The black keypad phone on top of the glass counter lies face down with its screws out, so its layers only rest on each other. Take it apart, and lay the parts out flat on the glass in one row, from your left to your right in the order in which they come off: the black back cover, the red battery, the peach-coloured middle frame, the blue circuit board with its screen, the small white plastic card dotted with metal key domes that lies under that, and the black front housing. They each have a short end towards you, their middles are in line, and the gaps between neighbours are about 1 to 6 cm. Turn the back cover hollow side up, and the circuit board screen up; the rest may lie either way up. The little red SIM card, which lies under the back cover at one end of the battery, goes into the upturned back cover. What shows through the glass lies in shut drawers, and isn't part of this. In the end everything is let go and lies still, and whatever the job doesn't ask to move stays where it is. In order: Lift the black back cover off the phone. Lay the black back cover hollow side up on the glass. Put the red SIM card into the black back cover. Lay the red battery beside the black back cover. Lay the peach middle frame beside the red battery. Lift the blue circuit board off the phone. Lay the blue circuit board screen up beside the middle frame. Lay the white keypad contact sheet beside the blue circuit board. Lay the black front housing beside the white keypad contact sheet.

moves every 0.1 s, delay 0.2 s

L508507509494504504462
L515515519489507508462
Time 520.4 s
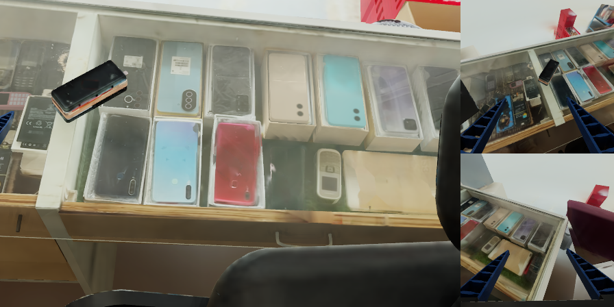C560 R644628351466559573590499543101e658622247 L437630338525559577595499469101e433617234

L520516524487509510476e474454530
L520516524487510510494e477446534
L519518522486510510500
L519517523486509510500
L519515524487509510500
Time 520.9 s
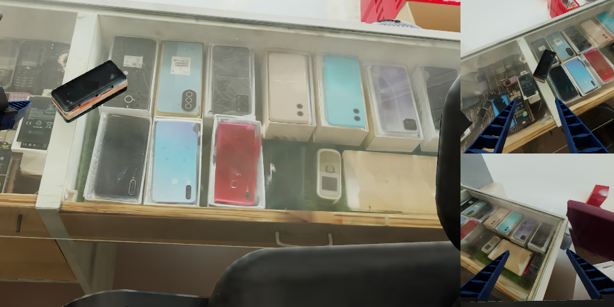C560 R644628351466559573590499543101e658622247 L444638348525577559590504457063e425603246

L519515524487509510500
L519514525487510510500e516496564
L522512527488510510500e524506567
L523511528488510510500
L523511526488510509500
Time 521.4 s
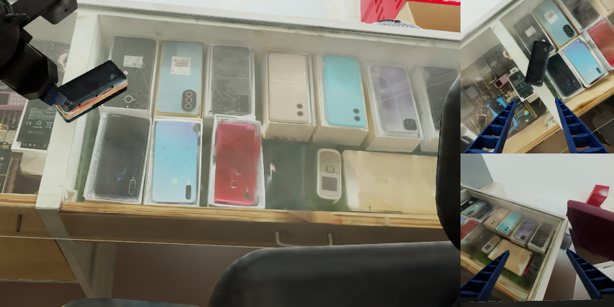C560 R644628351466559573590499543101e658622247 L452648359517593533581505442063e426590274

L516505517493506505500
L511504514495504505500
L510508513493505505500
L513507513493505505500
L508504511495503505500
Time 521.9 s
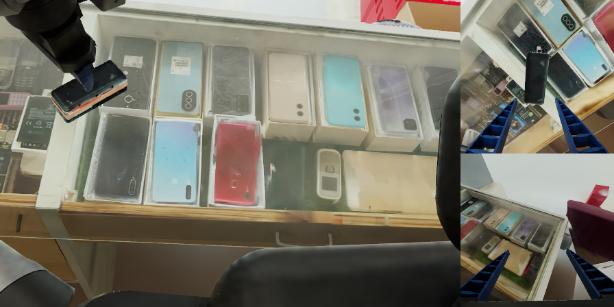C560 R644628351466559573590499543101e658622247 L460654368509599514572503431063e439591298

L507503509496503504500
L506502507497503503500
L506501506497502502500
L505501505498502501500
L504501505498502501500
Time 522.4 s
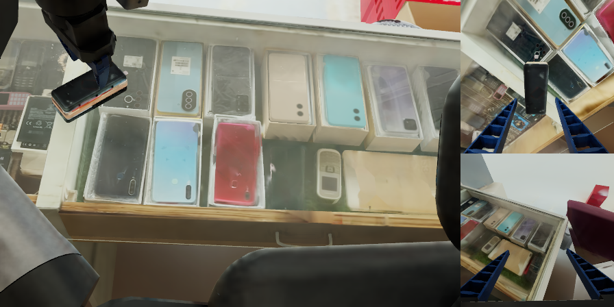C560 R644628351466559573590499543101e658622247 L463657373503600504568501427063e450587308

L504501504498501502500
L504501505
L504501505499502501500
L503500503e511490505
L503498502e506489503
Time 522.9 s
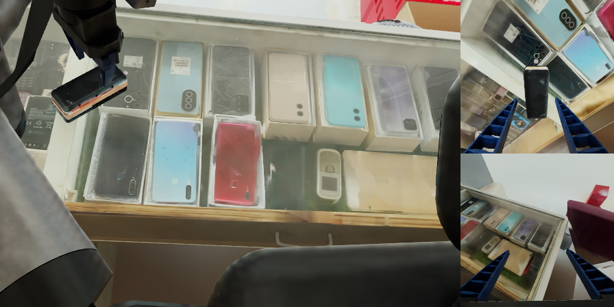C560 R644628351466559573590499543101e658622247 L464658375501600501567500425063e455585312

L497497501
L499498501
hold
hold
hold
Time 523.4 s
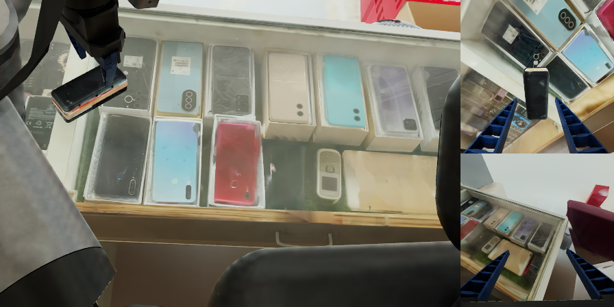C560 R644628351466559573590499543101e658622247 L465658375500600500566500425063e457583313

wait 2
L500505500
L499510499
L498512498
L497513496
L498510497e503497501
L498509496e503495501
L496504499
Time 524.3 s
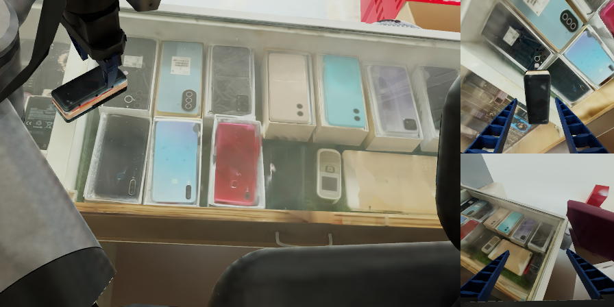C560 R644628351466559573590499543101e658622247 L465661375501600501566500425063e457584313

L498504500
L499505499
L499507498
L499506498e504497502
L498506497e504497502
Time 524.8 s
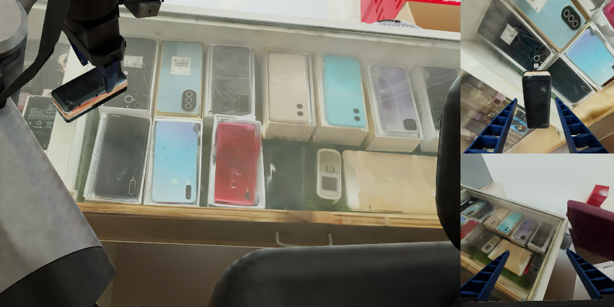C560 R644628351466559573590499543101e658622247 L465663376500600501566501424063e457582313

L498500500
hold
hold
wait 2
R494501500503498499467 L500500500500500500476
R488501500505496499467 L500500500500500500476
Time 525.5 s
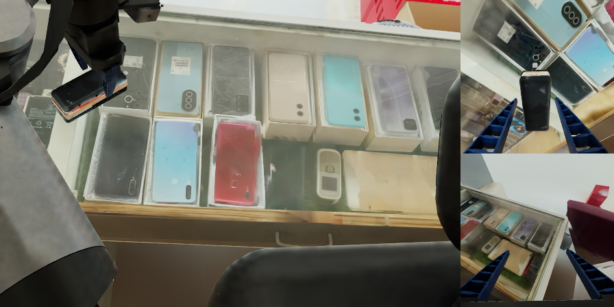C560 R644628351466559573590499543101e658622247 L465665375500600500566500425063e458582313

R485502500506495499480e496498485 L500500500500500500487
R484502500506495499500e497495483 L500500500500500500492
R488506497503496499500 L500500500500500500492
R487504499504495499500 L500500500500500500492e505495502
R486503500506495499500 Le505494502
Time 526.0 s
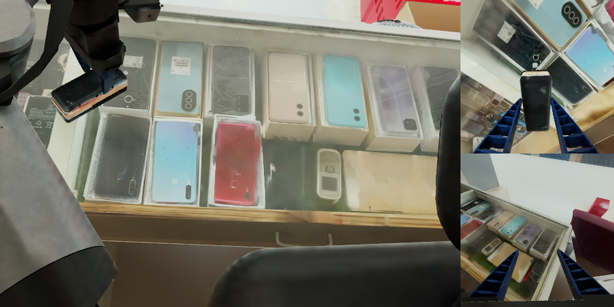C560 R638628351462553576587493549068e656623242 L465665375500600500566500425048e458581313

R484502500506495499500e492506492 L498500500
R484501500506495499500e493505493
R487503499505496499500
R487503499504496500500 L501495498499499499490
R487502499505495500500 L503489499498498498490
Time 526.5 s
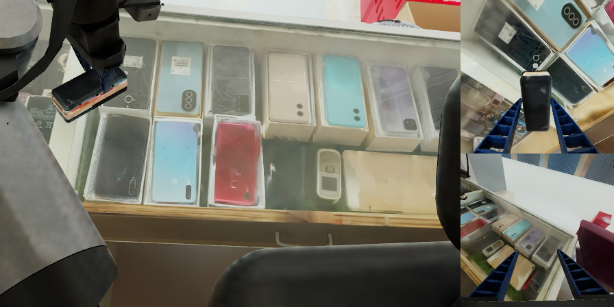C560 R632629351456546577582485556068e652627240 L465665375500600501566500424048e458580313

R486501500506495499500 L504484500499498497490
R486501501505496500500 L506484500500499497490
R486501501505496500500 L505484500499499497490
R490501500504497500500 L504488500499499497490
R488501500504496499500 L506493500499498496490
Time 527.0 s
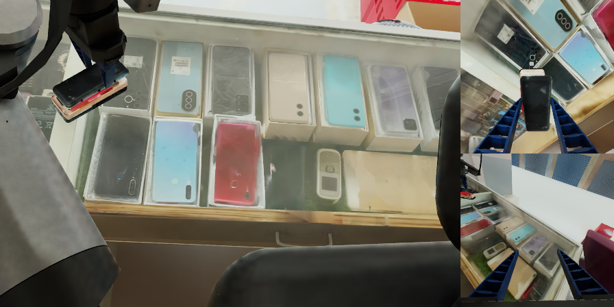C560 R625631350451540577577478560068e648631239 L466659374504600498567496426048e459578314

R486500500506495499500 L508495498498497495490
R484500500506495499500 L509496497498497494490e503496501
R484501501506495499500 L509498496498497494490e502497501
R486501501506495500500 L504497498498497496490
R486501500505496500500 L506496498498497495490
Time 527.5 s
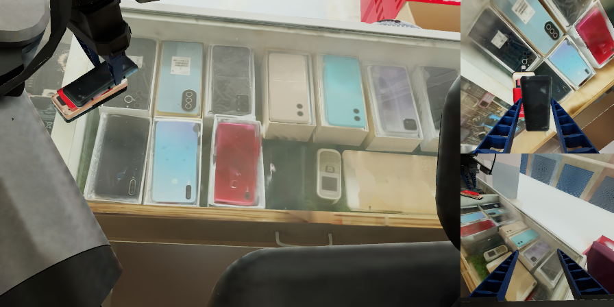C560 R619631350445534577571470564068e644635238 L470657372513599495569487429048e460578314

R486501500505496499500 L509498497498497494490
R485501500506495499500 L508501495497497494490
R484501500507494500500 L507501495497496494490
R486502500505495500500 L507501496497497495490
R487501501505496500500 L506500496497497495490
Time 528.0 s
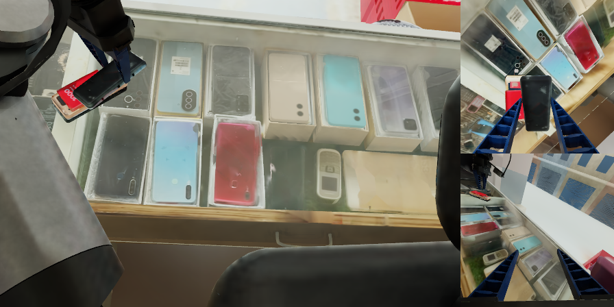C560 R612632350439527575565461566068e639639239 L474654371523597492571478433048e460579314

R485501500506495499500 L508500495497497494490
R484502500506495499500 L508500495497497494490
R484501500506495499500 L507501496497496494490
R486501500505495500500 L506501496497497495490
R487501500505495500500 L506501495497497495490
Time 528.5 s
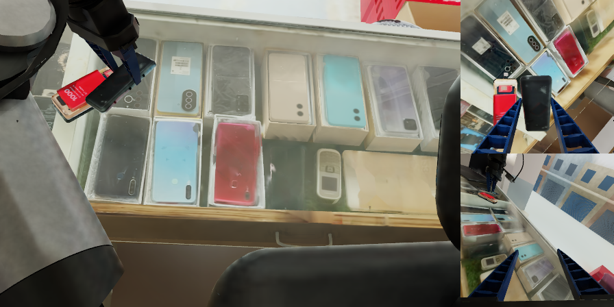C560 R605633350434520572558453567068e634643240 L479653369534594490571468438048e461581315

R486501500505495499500 L506498497498497495490
R484501500506495499500 L507496498498497494490
R484501500506495500500 L506497497497497495490
R486501500505495500500 L505497498498497496490
R486501500505495499500 L506497499498497496490
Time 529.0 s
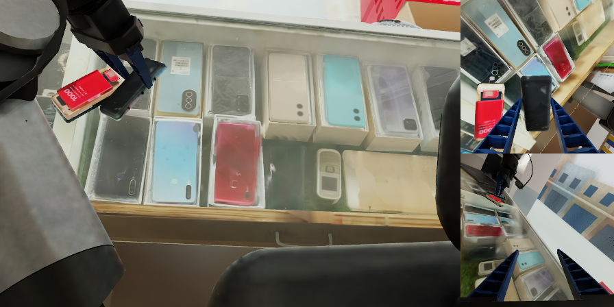C560 R598633349428514568551445566068e631645242 L483653367544589487570457443048e461582315

R485501500506495499500 L507497498498497495490
R484501500506495500500e500501502 L506497498498497495490
R485501500506495500500e503499502 L506497497497497494490
R487503499504495499500 L505498497497497495490
R487502500504495499500 L504498498497497496490
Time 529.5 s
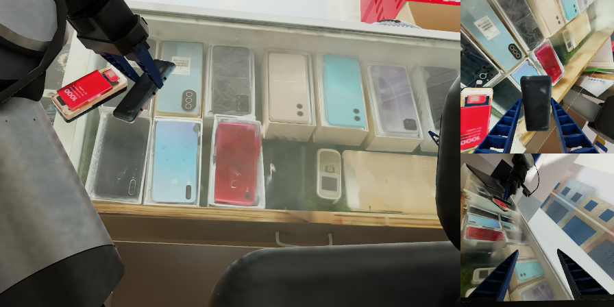C560 R590634349422508562544436563068e628647244 L488652366553583486568448449048e461582315

R485501500506495499500 L507496498498498495490
R485501500506495499500 L508497498498498494490
R484501500506494499500e503500506 L507497498497497494490
R486500500505495499500e505499505 L504499497497497496490
R487502500504495499500 L504500496497497496490
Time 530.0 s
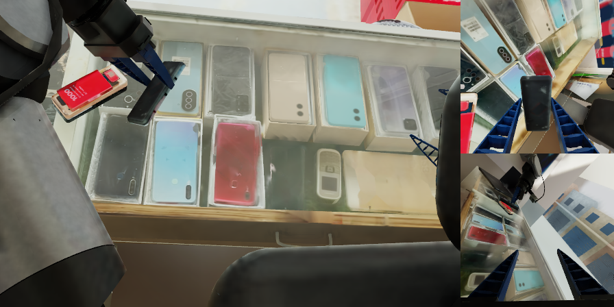C560 R583635349417503555536428559068e628648247 L492650364563576486564438454048e459582314

R486501500506495499500 L505500496497497494490e491507496
R485501500506495499500 L506500496496496494490e490508495
R484501500506495499500 L507499496496496493490
R486500500505495499500e505499506 L506499496497497494490
R486501500505495499500e507498506 L505500496497497495490
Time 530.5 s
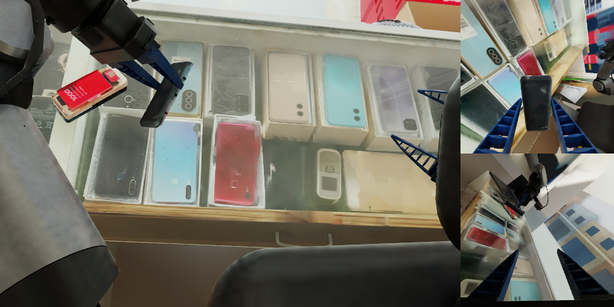C560 R577636348413501549530422555068e628649250 L496649362570570486561431460048e457584313

R486502499506495499500 L506500496497497495490
R485501499506494499500 L506500497497497494490
R484501500506494499500 L507500497497496494490e489510494
R486500500505495499500 L505500497497496495490e489509493
R486501500505496499500e504499508 L506498497498497494490
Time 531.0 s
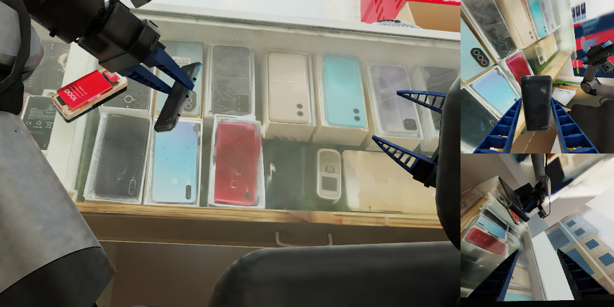C560 R569637348408498540523415548068e628649254 L500648360578561486555423467048e455586312

R486502500506495499500e505499509 L507499497497496494490
R485502499505494499500 L507500496497496494490
R485501500506494499500 L506500496497496494490
R486501500505495499500 L505500497497497495490
R486501500505496499500 L505500497497497495490
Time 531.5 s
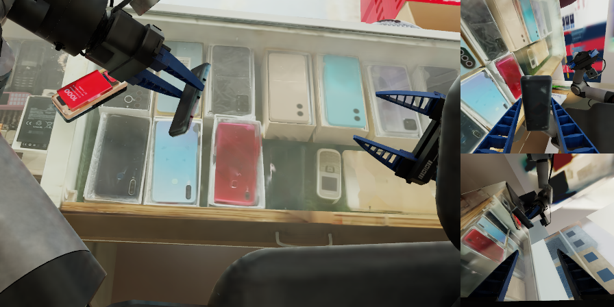C560 R563637347405496532518411542068e628649259 L504647359584553488548417471048e451589309

R485501499506495498500e504498511 L507500496497496494490
R484501500506494498500e506497513 L507500496496496494490
R485502500506494498500 L506500496496496494490
R487501499505495499500 L506500497497497495490
R487501499505496499500 L505501496497497495490
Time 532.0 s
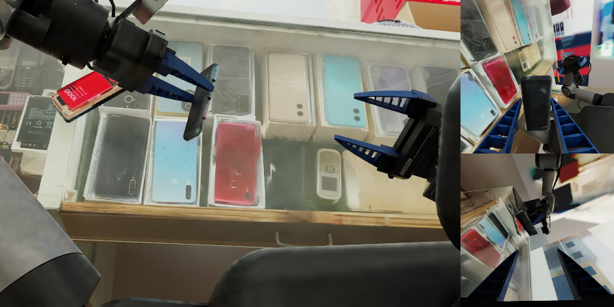C560 R555638347403496523512406533068e628649265 L508646358590543490540411477048e448591307

R485501500506495499500 L506500497497496495490
R484501500506494499500e505496515 L506500496496496495490
R485501500506495499500e506495515 L507499496496496494490
R488503499505495498500 L506500497497496495490
R487502500505495498500 L505501497497497495490
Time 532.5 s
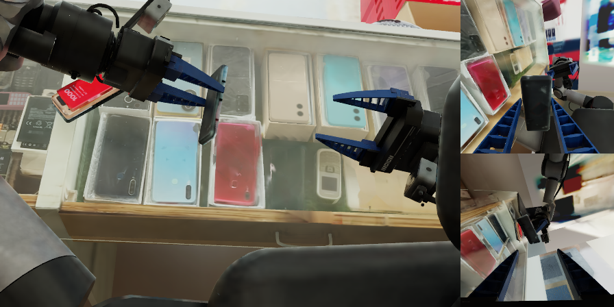C560 R549639347401495514508403524068e627649271 L512644356594534493532407483048e446593305

R486501500506495498500 L506500497497497494490
R484501499506495499500 L507501495496496494490
R484501499506494499500e502495516 L507500495496496494490
R486501500505495499500e505494515 L505500497497497495490
R488502500505495498500 L505501498497497495490
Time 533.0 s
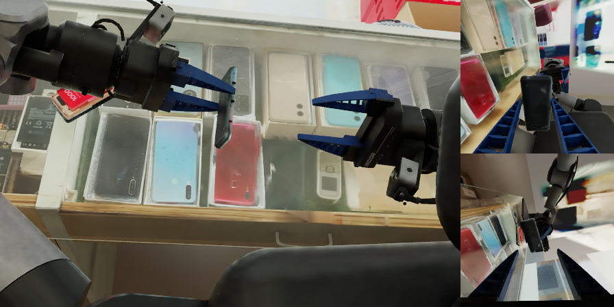C560 R542640346400497505504401514068e626648278 L516643354597523497523403488048e444595303

R486502499506495498500 L507501497496496494490
R485502500506495498500 L508501496496496494490e494511492
R485501499505495499500 L506501496496496495490
R487501499505495499500e500494515 L504500497497497495490
R492500500503497499500e505493511 L502501498498498497490
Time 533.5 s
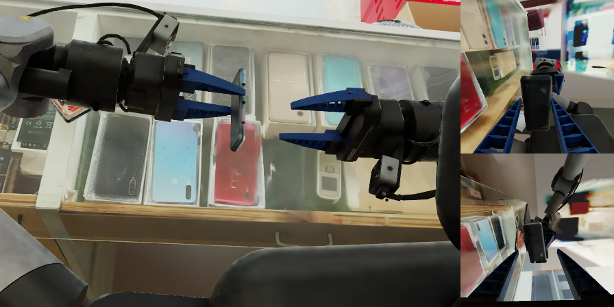C560 R535641346400499496501400504068e625646285 L520642353599513501513401493048e442599300

R495501500 L505501498497497497490
R494500500 L507501497496496495490
R493500499 L506501496496497494490
R493499499 L505502497496497495490
R494500499 L506501497497497495490
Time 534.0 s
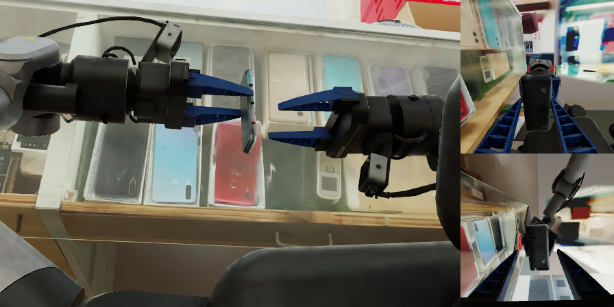C560 R531641346400500493500400500068e625645288 L523641352600505504506400497048e441601298

R496500500e504497503 L504502498498498497490
R495500500e505496503 L501503499
R495501499 L500502500
R495500499 L500502500
R495499499 L499503500
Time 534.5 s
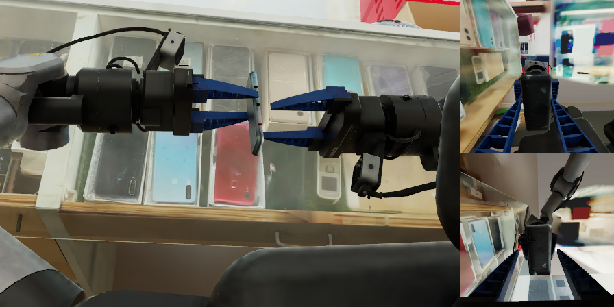C560 R529641345400500493500400500068e625644289 L525641351600500506500400499048e441604297

R495499500 L499503500
R494500499 L499503500
R494500500
R494500499
R495500500
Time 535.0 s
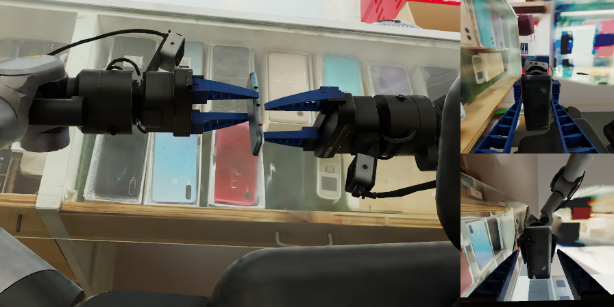C560 R527641345400500493500400500068e625644290 L525641351600500507500400499048e441604297

R495500499
R494500500
R494499499
R496499499
R497500499
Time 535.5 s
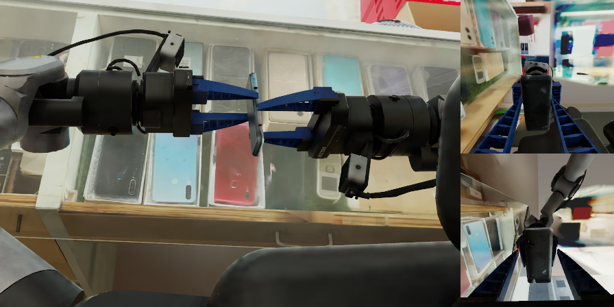C560 R524641345400500493500400500068e624644290 L525641351600500507500400500048e441604297

R498500500
hold
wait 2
R498499501
R497499502
R497499502
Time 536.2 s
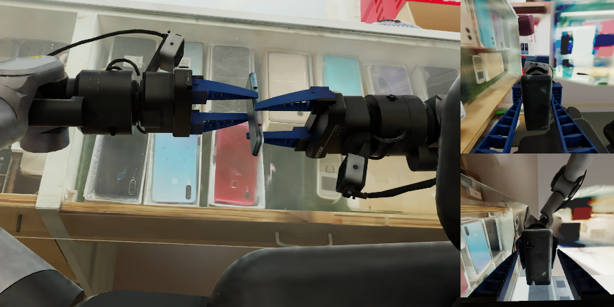C560 R524641345400500493500400500068e623645290 L525641351600500507500400500048e441604297

hold
hold
R500500500500500500471
R500500500500500500471
R500500500500500500484
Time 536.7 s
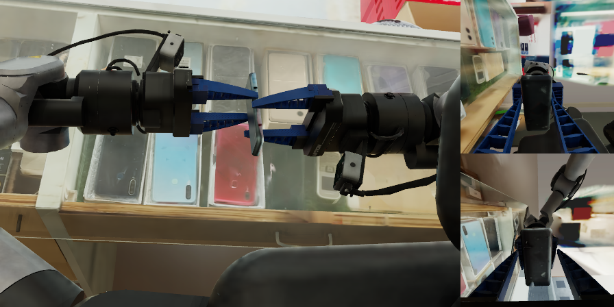C560 R523641345400500493500400500056e623644291 L525641351600500507500400500048e441604297

R500499500500500501492
R500499500500500501492
R500499500500500500492
hold
hold
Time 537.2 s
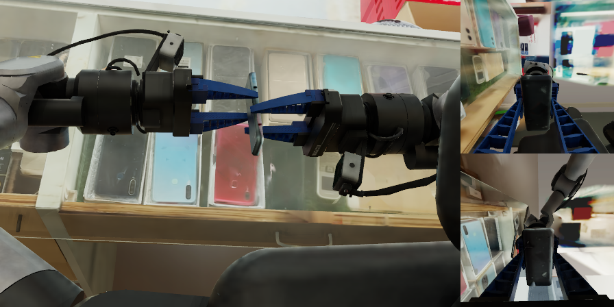C560 R523641346400500493500400500048e622644291 L525641351600500507500400500048e441604297

hold
hold
L500501500500500500516
L500501500500500500516
L500500500499500500511
hold
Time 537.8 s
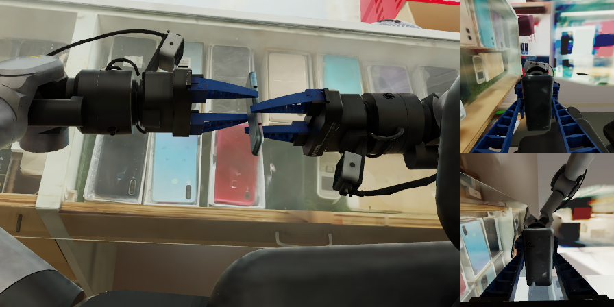C560 R523641345400500493500400500048e623644291 L525641351600500507500400500056e441604297

hold
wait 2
L495499500501500501500
L489500500
L485500501501501502500
L484501501501501503500
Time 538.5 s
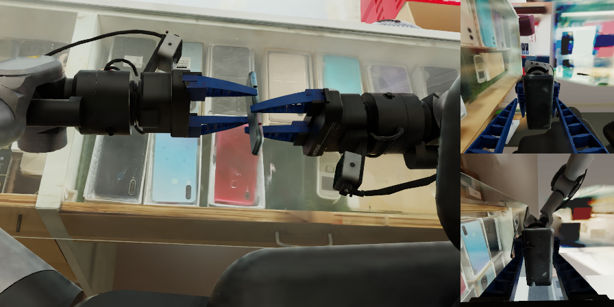C560 R523641345400500493500400500048e623644291 L524641351600500507500400500063e440604297

L484501502502501503500
L485499503502501502500
L485499503502501502500
L491499503
R497502500500500497490 L492500505503502507500
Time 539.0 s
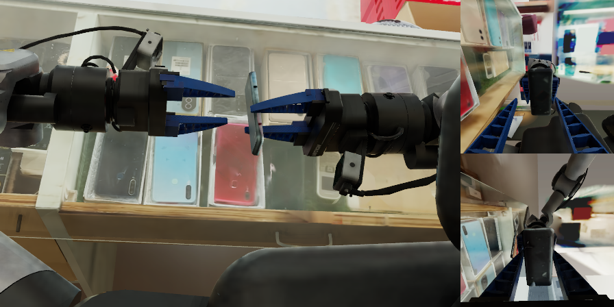C560 R523641345400500493500400500048e623644291 L515642350600504505504400499063e440602297

R494503501500500494490 L490502507505505511500
R493502500501499494490 L489500509506505510500e504493507
R492503500501499493490 L491501508506506511500
R491504501501500492490 L490501509507506513500
R493502500501500494490 L493499509506505510500
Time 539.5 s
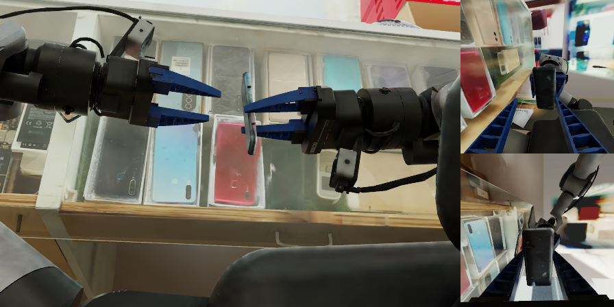C560 R521642346401508493492400500048e624643293 L511644351598518499518402493063e441599299

R494502499501499494490 L493500508506505510475
R492504500501499492490 L491503508507506513475
R493502500501499494490 L493500508505505509486
R493502499501499494490 L493500508505505509500
R492504500500500492490 L491504508506506513500
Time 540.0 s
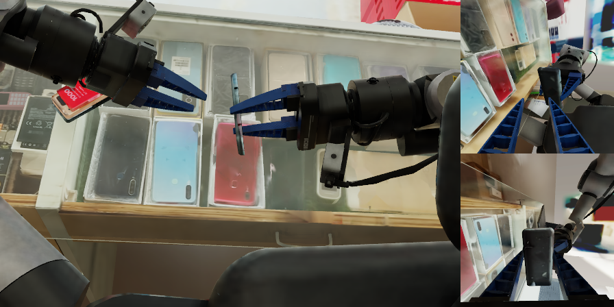C560 R517644347403521493479402499048e625639298 L506646355592538492536409482039e444594303

R493502500501500495490 L493499508506505510500
R493502500501499495490 L493499508506505509500
R493504500500499493490 L490502509506506512500
R493502500501499494490 L492500509505505510500
R493503500501499494490 L492500509505505510500
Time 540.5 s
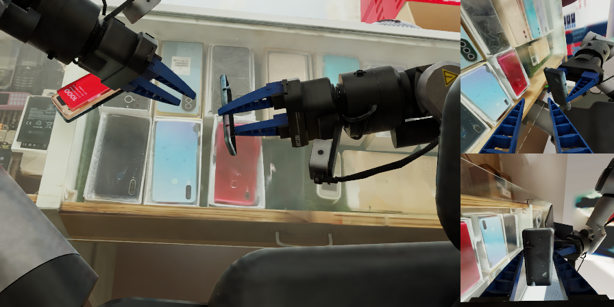C560 R514646348406532494468405499048e624636303 L501649357582556487551419471038e448590307

R493504500501500493490 L490503509506506511500
R494503500501500493490 L492501510506506510500
R493502499501499494490 L491501510506505510500
R493503499501499493490 L490501510506505511500
R493503500500499493490 L489501510506505511500
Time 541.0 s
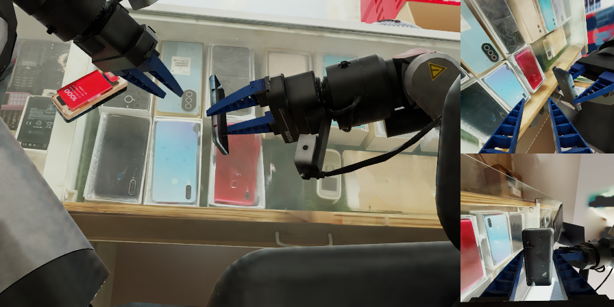C560 R511648348410544494456410498048e622632308 L495651361568571485562432460038e454586311

R492502499500499494490 L490501511506506510500
R492503500501499494490 L489501511506506510500
R492503499501499494490 L490501511505505511500
R494502499500499496490 L494499508504503507500
R494502498500499496490 L494499508504503506500
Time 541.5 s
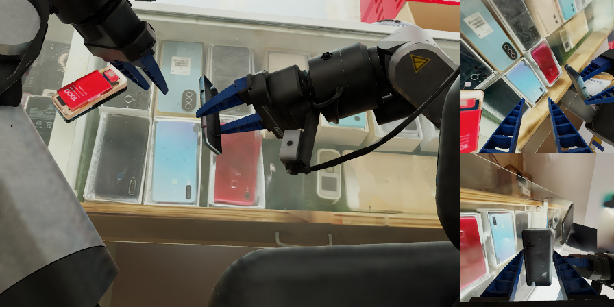C560 R508650349417555495445417497048e618627314 L488654365550586486569451448038e458582314

R494503499500499495490 L489501509505504508500
R493502499501499495490 L489502512505505510500
R494502499500500496490 L493500509504504507500
R494502498500499496490 L494500508504504507500
R494503499500499495490 L489501510505504508500
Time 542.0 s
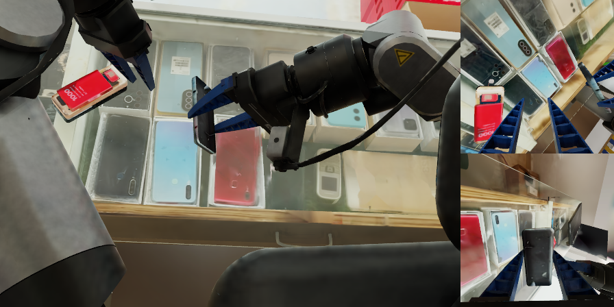C560 R506651349421562495438421496048e615624317 L484656368537592488571463441038e462580315

R493503499500499494490 L490501511505505509500
R494503499500499495490 L492500509504504508500
R494502499501499496490 L492500509504504507500
R494503499501500495490 L490501510504504508500
R493503499500499495490 L490501511504505508500
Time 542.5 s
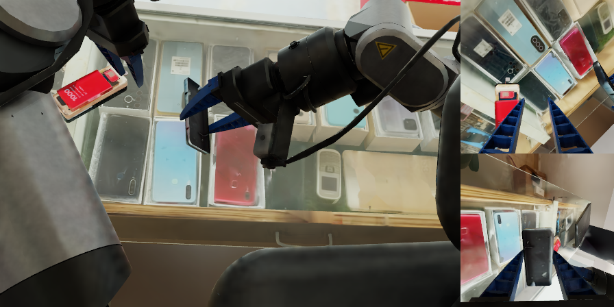C560 R504653350427569495432427495048e610621320 L478658372523597491572477434038e464579316

R493502499500499495490 L490500512505505508500
R494502499500499495490 L489501512505504508500e500500500
R494502498500499495490 L490501510504504508500e500501500
R494503499500500495490 L492504508504504507500
R493503499501499495490 L490505508504504508500
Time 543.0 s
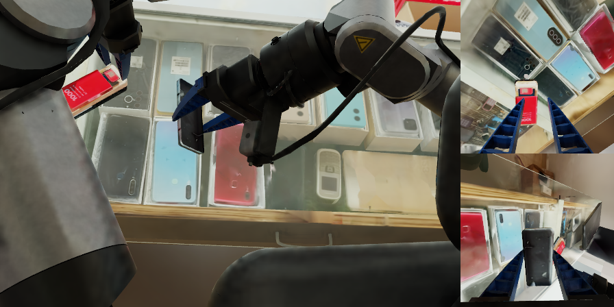C560 R501654350434575495425434495048e605617323 L472659377507600497568493427038e466578317

R495502498500499497490e496488506 L493501506502502505500
R494503499500499495490e491483508 L499496504
R494506502501500491490 L501496503
R489504500501499490490 L500496503
R489504500500499490490 L501497503
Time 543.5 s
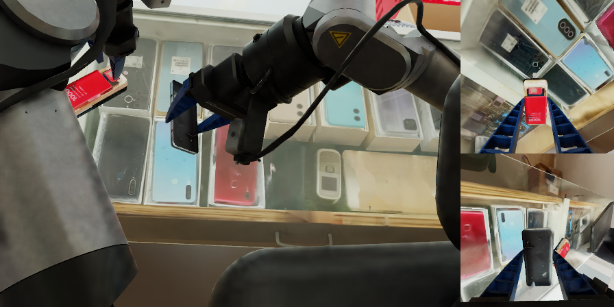C560 R499656351441580496420441495048e600611325 L469661378500600499566499425038e467579317

R489505501500500490490 L501497502
R489505500501499490490e471474503 L501497502
R489505500501499489490e470471502 L500498501
R491504503502500489490
R490506500501499490490
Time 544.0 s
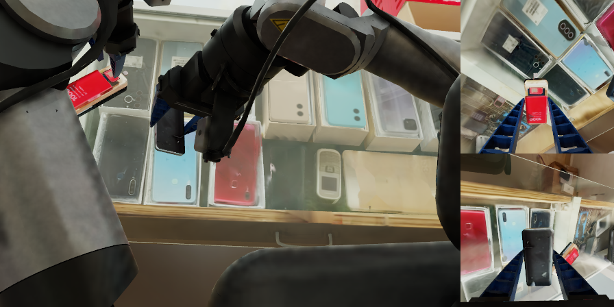C560 R494658351456590497410456494048e586602327 L469660379500600499566500425038e467578317

R491507499500499491490
R493506499500500494490e475484493
R495506499500500497490e486486496
R500508502501499497490
R499508499
